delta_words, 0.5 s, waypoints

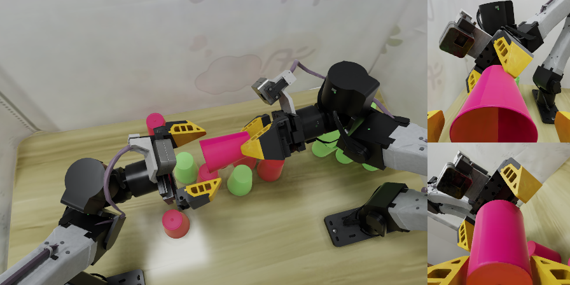R 54 482 198, -95 8 -31, -13 79 60, 45. L -12 480 174, 95 -7 30, 30 -3 -95, 87. Camera 713, 0 92 38, 100 0 0

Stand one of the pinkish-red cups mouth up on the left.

R up 1 tipaway 0 close 10 L down 5 away 5 ccw 1 tipleft 1 open 1
